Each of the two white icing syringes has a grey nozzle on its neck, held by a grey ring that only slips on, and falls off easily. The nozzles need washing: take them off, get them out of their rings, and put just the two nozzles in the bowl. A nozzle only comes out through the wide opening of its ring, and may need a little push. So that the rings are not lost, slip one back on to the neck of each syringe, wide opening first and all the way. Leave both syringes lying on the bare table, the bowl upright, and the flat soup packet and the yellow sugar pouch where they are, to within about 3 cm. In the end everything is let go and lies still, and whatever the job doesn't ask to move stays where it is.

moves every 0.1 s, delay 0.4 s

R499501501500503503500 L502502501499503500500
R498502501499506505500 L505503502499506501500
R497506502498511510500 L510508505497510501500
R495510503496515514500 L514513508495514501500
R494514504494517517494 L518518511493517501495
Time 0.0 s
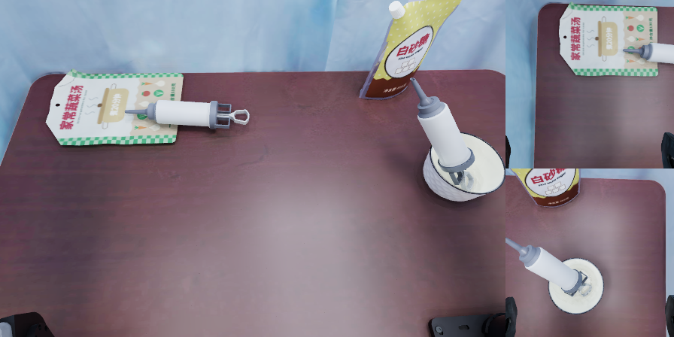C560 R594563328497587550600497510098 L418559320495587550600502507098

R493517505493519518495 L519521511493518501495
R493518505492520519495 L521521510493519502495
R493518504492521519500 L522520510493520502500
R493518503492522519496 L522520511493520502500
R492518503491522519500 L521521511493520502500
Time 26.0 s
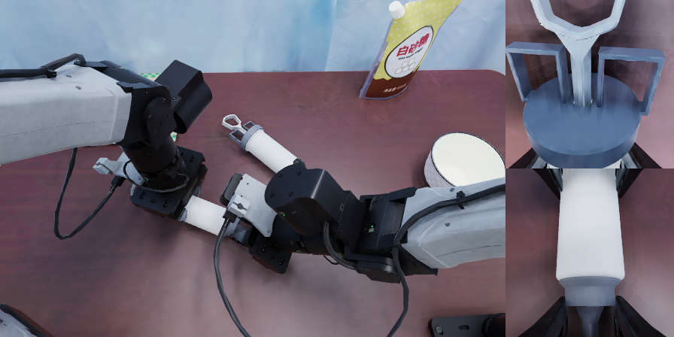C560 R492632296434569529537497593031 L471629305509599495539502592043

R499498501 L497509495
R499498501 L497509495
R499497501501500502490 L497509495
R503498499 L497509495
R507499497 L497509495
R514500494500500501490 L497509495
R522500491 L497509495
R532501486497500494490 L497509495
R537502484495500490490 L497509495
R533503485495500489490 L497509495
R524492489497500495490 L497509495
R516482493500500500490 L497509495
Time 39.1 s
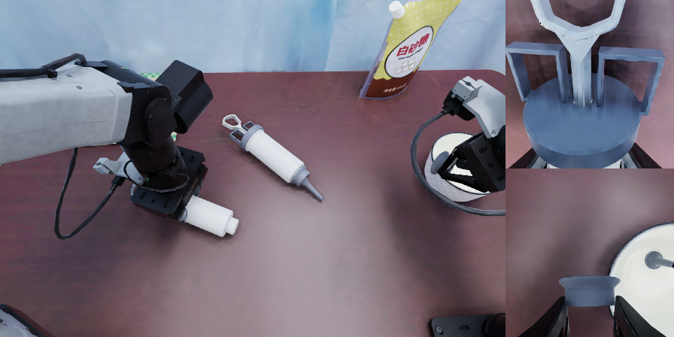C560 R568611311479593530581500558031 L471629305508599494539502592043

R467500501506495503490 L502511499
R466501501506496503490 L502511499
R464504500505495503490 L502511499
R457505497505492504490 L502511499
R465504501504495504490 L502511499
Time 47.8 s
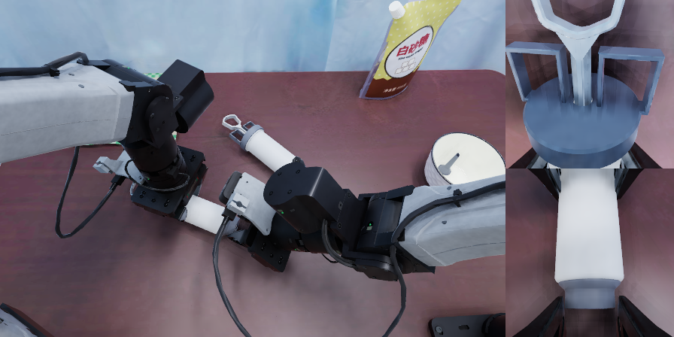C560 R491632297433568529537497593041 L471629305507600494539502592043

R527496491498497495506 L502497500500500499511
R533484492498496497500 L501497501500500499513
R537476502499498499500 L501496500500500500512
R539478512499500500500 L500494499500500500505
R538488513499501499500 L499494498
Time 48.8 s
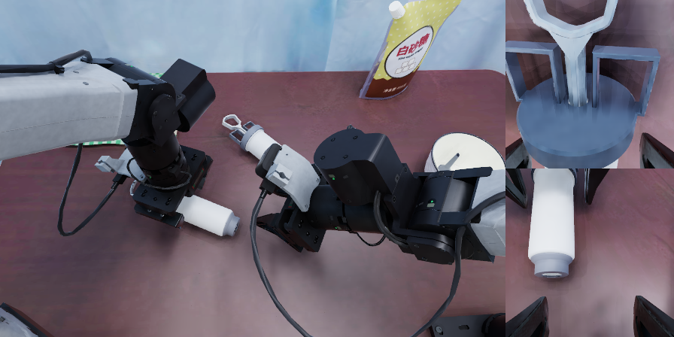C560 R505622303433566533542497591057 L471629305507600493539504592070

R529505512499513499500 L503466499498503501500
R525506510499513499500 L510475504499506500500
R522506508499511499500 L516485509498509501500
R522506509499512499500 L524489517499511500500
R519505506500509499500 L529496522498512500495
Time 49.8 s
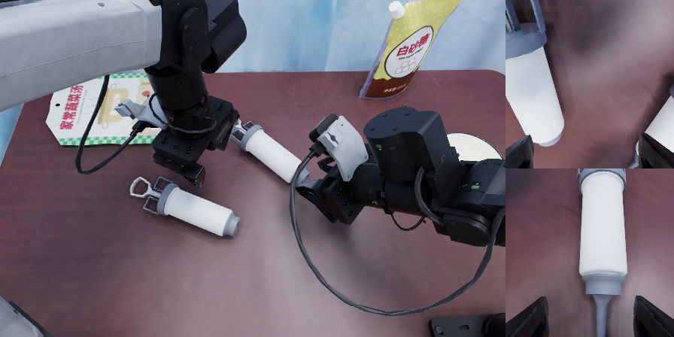C560 R521622315445568549565497576057 L484612318507600494550502587066

R506501498 L517506512497510501500
R505500499 L513507507497508502500
R502500499 L510507504497507502500
L511507506498506502500
L509508505498506502500
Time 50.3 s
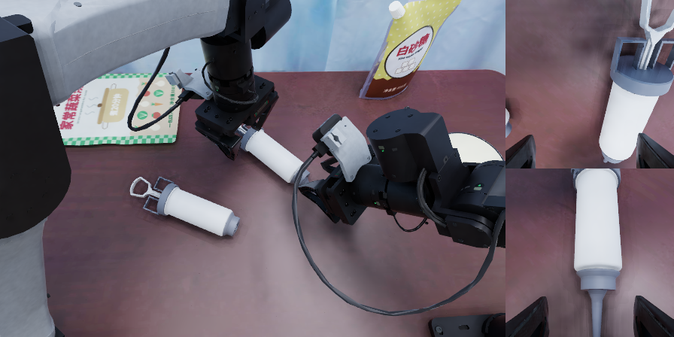C560 R523623315446568550566497575057 L496614329507600493561501579066

L507508503498505502500
L505507502498504502500
L504507502498504502500
L503506501498503501500
L503507501499502501500
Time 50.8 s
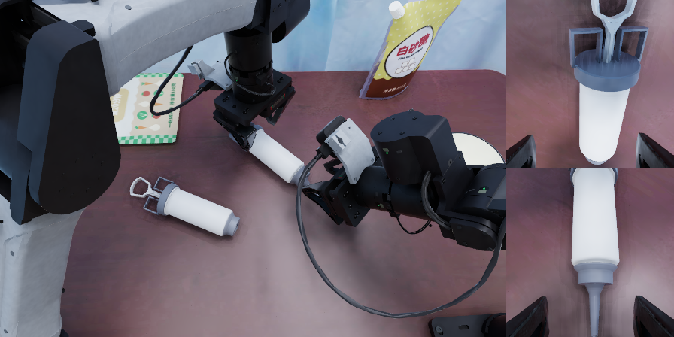C560 R523623314446568550566498575057 L501615333506599492566502575066

L503507501
L503506501
L503506501
L500505498
L499505497
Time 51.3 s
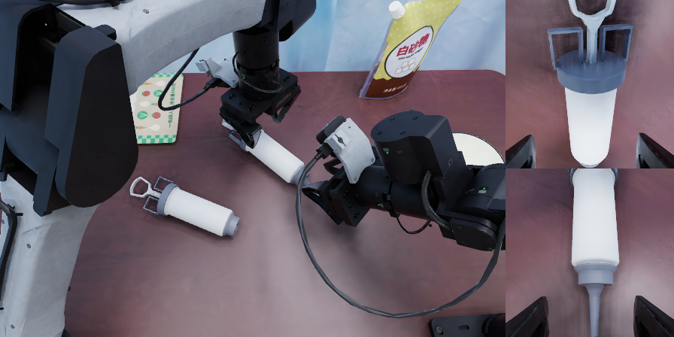C560 R523623315446568550566498575057 L503616334506599492568502574066

L499505497
L499505497
L499505497
L499504498
L499503499
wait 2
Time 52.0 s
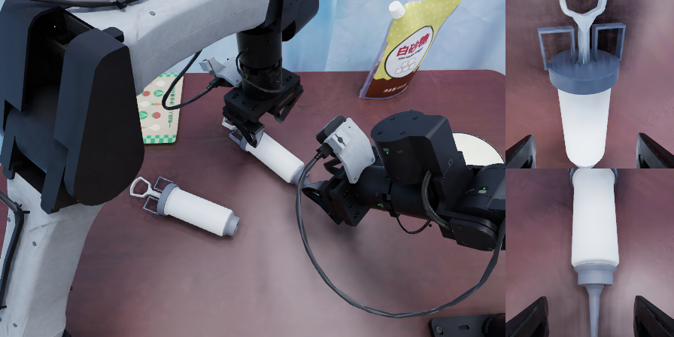C560 R523623315446568550566498575057 L504617335506599492568502573066

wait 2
R499500503502501502500 L503506502501501499500
R498500506504501504500 L507513505503501498500
R496506508503502503500 L506521503502501498495
R495511510502501502500 L505526502501501499495
R492517510 L504527502501500499495
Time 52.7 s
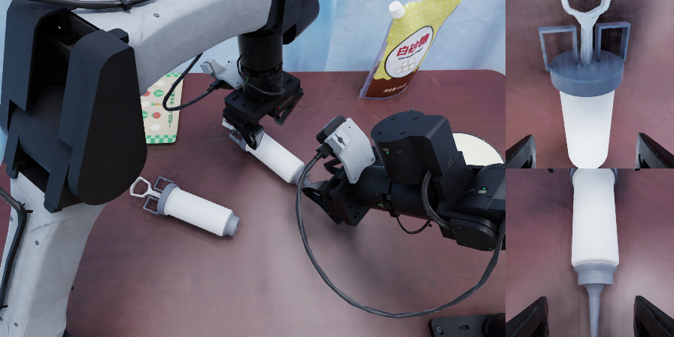C560 R523623315446567550567497575057 L504618335505599491569503573066

R492519510499500499500 L503527503
R490513510500500500500 L501521502501500499491
R489506511 L501514502501500499493
R489503510501500502487 L502506503502500499490
R490504509501500501487 L502503502501500499494
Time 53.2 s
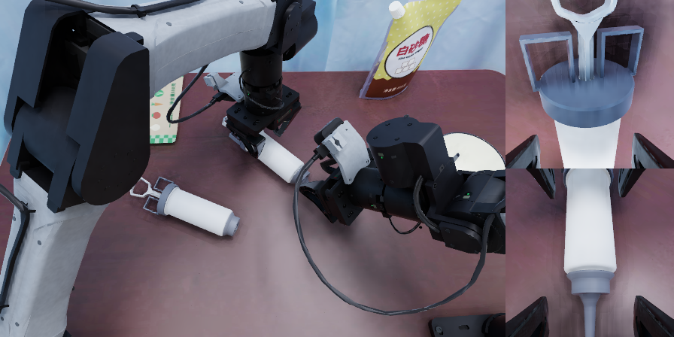C560 R522628317446566552568497574057 L504626334504599490569504572059

R493503507500500500482 L501502502501500499490
R494501506500500500489 L501502501501500499493
R494498506501500501494 L501502501
R494498506 L501502501
R494498506 L501502501
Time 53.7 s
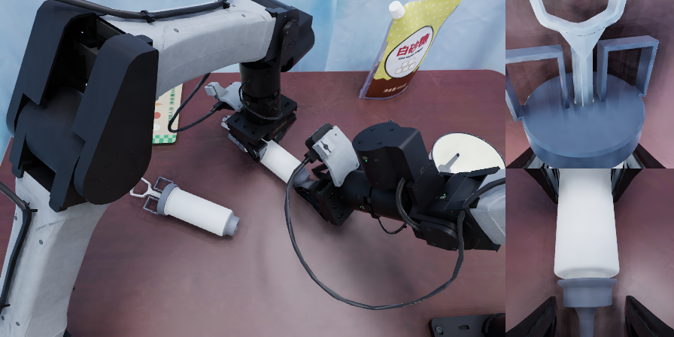C560 R521632318447567551568497574040 L504629334504599490569504572044

R494498506 L501502501501500500506
R496497505501500501491 L501502501501500500490
R498498503500500500491
R499499502500500500494
R499499502500500500495
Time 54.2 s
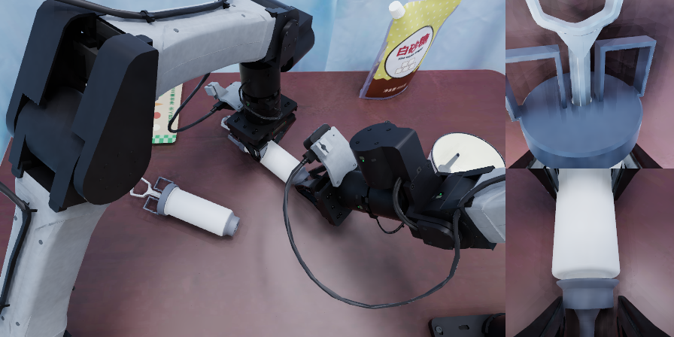C560 R520632319446567551568498574034 L504629334505599490569504572044

R500499501500500500495
R500499501500500500490
hold
hold
hold
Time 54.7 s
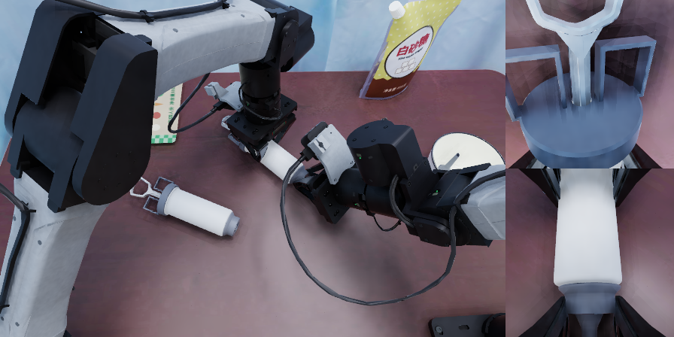C560 R520632319446567551567498574031 L504629334505599491569503572043

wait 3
R500500499
R501501497500499500490
R504501495
R507501493
R513502487499499499490
R519503482498499498490
R527506474494499494490
R529508470492499491490
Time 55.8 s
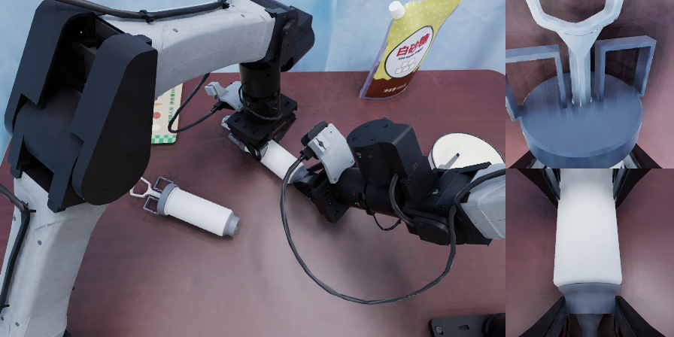C560 R520632320446567551567498574031 L504629334505599491569503572043

R526512471491499490490 L499502499
R520512476492499492490 L499502499
R514509483495499494490 L499501499
R510503488497499497490 L499501499
R506499490499499499490
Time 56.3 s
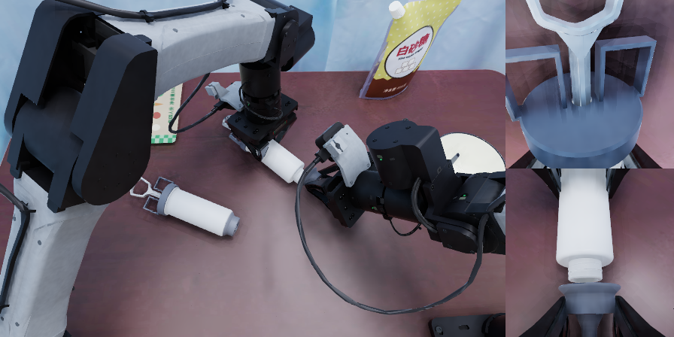C560 R525628316447568551568498573031 L504629334506599491569502572043

R505499492
R504500492499498499490
R503500493499499499490
R501498493500498500490
R501497494
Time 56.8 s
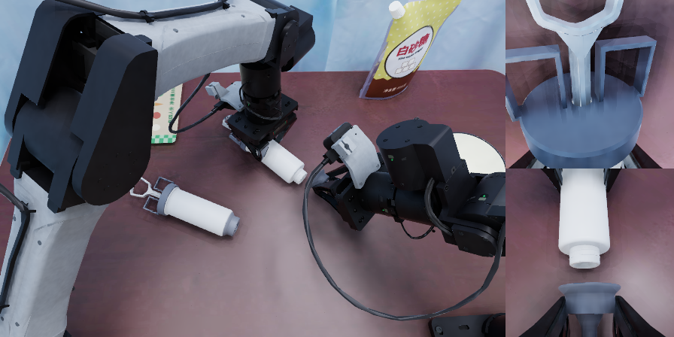C560 R527626314447568551568498573031 L504629334506599491569502572043

R502497495500499500490
R502500494
R501502493
R502503493
R502503494
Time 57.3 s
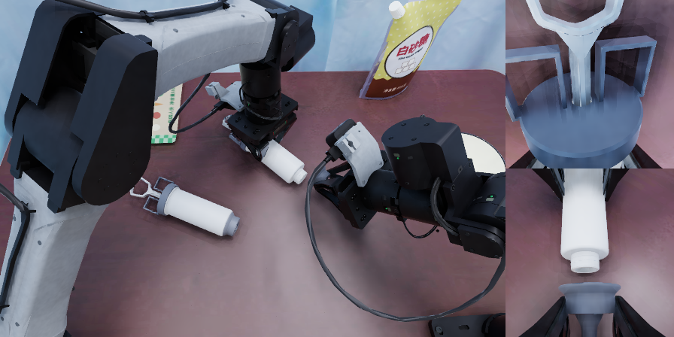C560 R526624315446566552568498573031 L504629334506599491569502572043

R503503494
R502504494
R502505495
R502505495
R502505496
R501504496
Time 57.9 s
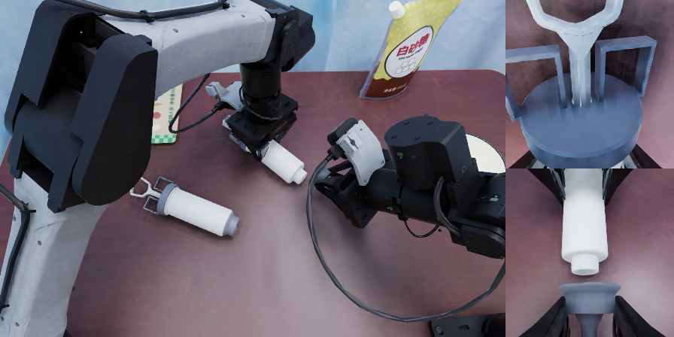C560 R527623315446566552568498573031 L504629334506599491569502572043

R501504497
R501503498
hold
hold
hold
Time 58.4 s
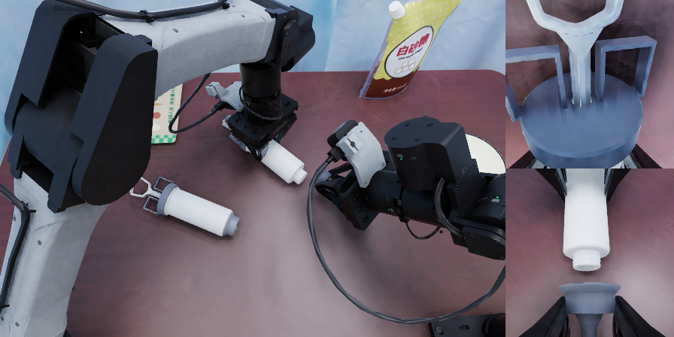C560 R527624313446567551568498574031 L504629334506599491569502572043

hold
R512504494496499496490
R524509488492499492490
R535502489491501492490
R541496493492503494490
R543490495493503495490
R542488496494503496490
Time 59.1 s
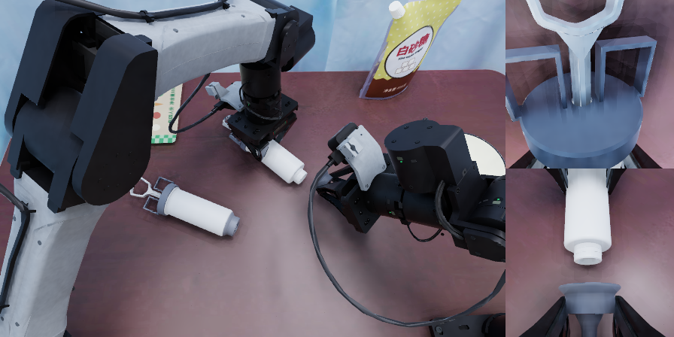C560 R529624312448569550567497574031 L504629334506599491569503572043

R540487496494502497490
R538484498494502498490
R523487497495499499490
R522488497496499499490
R526489498496499499490
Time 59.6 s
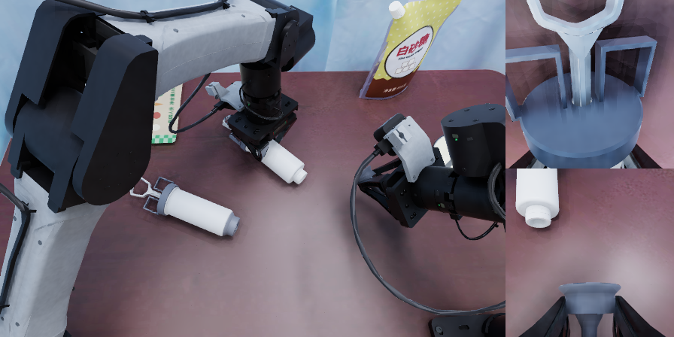C560 R548620313457574552575497567031 L504629334506599491569503572043

R536485502497503499490
R525485502
R522487500498499500490
R525490500498500500490
R534489503498503500490
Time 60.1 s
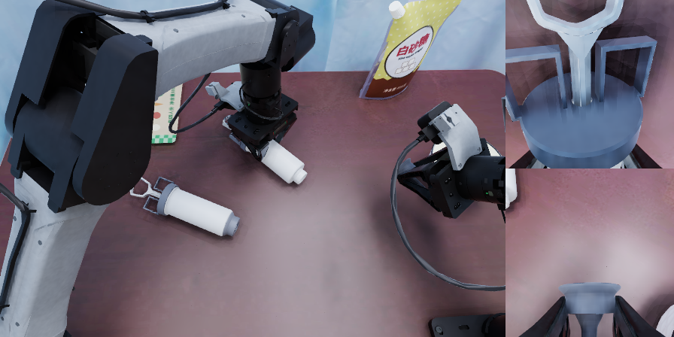C560 R562616315463577553580497560031 L504629334506599491569503572043

R527490503498501501490
R521492502498499501490
R517493501498499501490
R515493501498499501490
R513493502498500502490
